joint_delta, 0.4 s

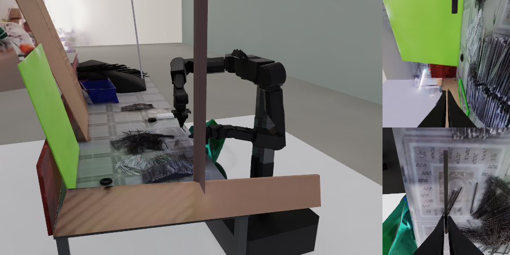R joints -83 25 107 -93 -77 15 70, 411 -67 134, 0 0 -100, 100 -6 0, 5. L joints -8 -2 -19 109 -90 -12 -19, 416 107 131, 100 -1 -3, -3 0 -100, 2. Camera 995 1683 795, -33 -88 -34, -94 35 0

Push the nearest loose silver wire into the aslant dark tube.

R494582507454525530487495 L546449524550510315539505
